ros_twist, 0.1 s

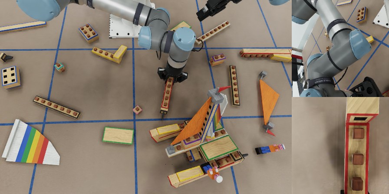R 420 167 21, 0 -1 -100, 25 97 -1, 32. L 316 241 324, 24 -78 -58, -48 42 -77, 53. Camera 851 -9 816, -41 6 -91, 5 100 5

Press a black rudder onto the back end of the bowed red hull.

right_twist: {linear: {x: 0.000, y: 0.000, z: 0.014}, angular: {x: 0.00, y: -0.01, z: -0.03}}
right_gripper: {position: 0.054}
left_twist: {linear: {x: 0.000, y: 0.000, z: 0.000}, angular: {x: 0.00, y: 0.00, z: 0.00}}
left_gripper: {position: 0.054}
